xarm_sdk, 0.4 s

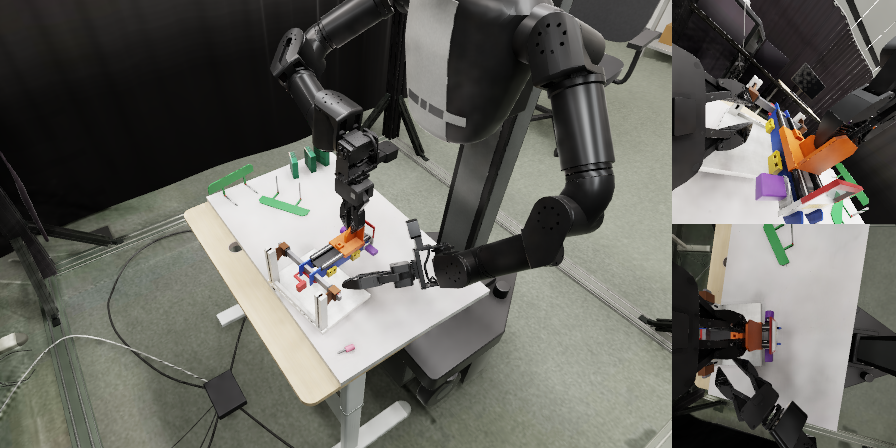R 307 2 162, 3 1 -100, -15 99 0, 8. L 387 97 90, 86 -48 -18, -46 -56 -69, 32. Camera 788 645 964, -40 -59 -70, -83 56 0
right.set_servo_cartesian([306.9, 1.7, 161.5, 179.7, 1.5, -171.3])
right.set_gripper_position(74)
left.set_servo_cartesian([386.9, 96.9, 90.3, -104.7, -44.5, -108.6])
left.set_gripper_position(298)

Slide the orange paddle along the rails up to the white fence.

right.set_servo_cartesian([288.0, -1.7, 161.0, 179.7, 1.5, -171.1])
right.set_gripper_position(0)
left.set_servo_cartesian([386.8, 97.0, 90.0, -104.7, -44.5, -108.6])
left.set_gripper_position(300)
